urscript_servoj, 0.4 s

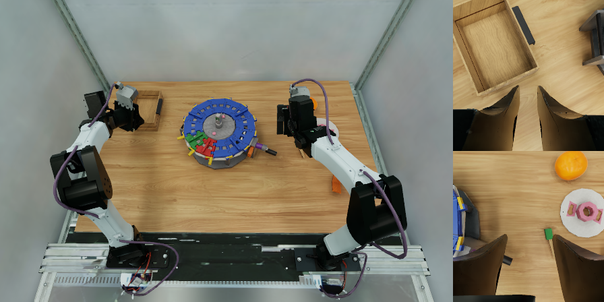R joints 17 87 64 -12 14 8, 424 -204 159, 81 0 -58, 3 -100 5, 64. L joints 16 103 73 -11 35 27, 472 356 119, 74 -38 -56, -45 -89 2, 24. Camera -142 -3 941, 50 2 -86, 2 -100 -2
servoj([0.3014, 1.5262, 1.1198, -0.2151, 0.2523, 0.1389]) # right
rq_move(69) # right
servoj([0.2763, 1.8053, 1.2682, -0.1993, 0.6126, 0.4686]) # left
rq_move(186) # left

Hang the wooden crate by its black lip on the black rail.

servoj([0.2089, 1.5864, 1.0033, -0.0066, 0.3332, 0.2023]) # right
rq_move(51) # right
servoj([0.2967, 1.8624, 1.3144, -0.0835, 0.4572, 0.3329]) # left
rq_move(184) # left
